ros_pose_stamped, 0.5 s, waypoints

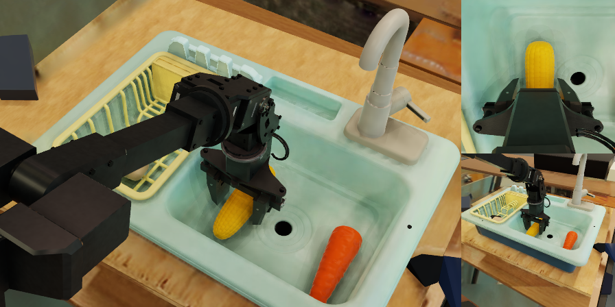R 335 10 19, -1 1 -100, 2 -100 -1, 46. Camera 24 -186 556, 52 35 -78, 56 -83 0
pose: {position: {x: 0.3351, y: 0.0104, z: 0.0186}, orientation: {x: -1.000, y: -0.010, z: 0.005, w: 0.004}}
gripper: {position: 0.0464}

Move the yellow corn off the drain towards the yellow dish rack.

pose: {position: {x: 0.3194, y: 0.0062, z: 0.0957}, orientation: {x: -1.000, y: -0.012, z: -0.007, w: 0.003}}
gripper: {position: 0.0472}
